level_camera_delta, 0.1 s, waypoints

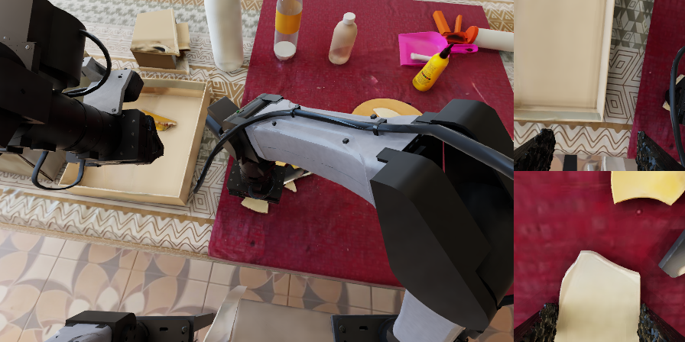R -1 539 207, 1 100 -2, 98 -1 -21, 52. L -182 366 218, 17 93 32, 99 -16 -5, 53. Camera 552, 0 90 44, 100 0 0

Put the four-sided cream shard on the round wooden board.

R510450500501501501496 L500501500500500500501
